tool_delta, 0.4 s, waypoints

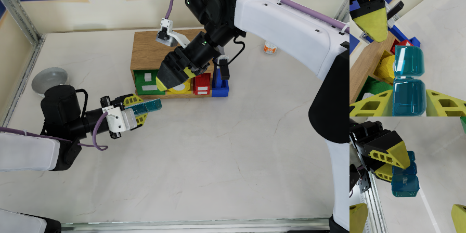R -35 438 375, -69 69 -23, 35 59 73, 79. L -107 497 347, 86 23 46, 23 63 -74, 28. Camera 619, -4 84 54, 100 5 0

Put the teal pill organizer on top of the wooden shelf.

R495496516505497503501 L509492508499507507472
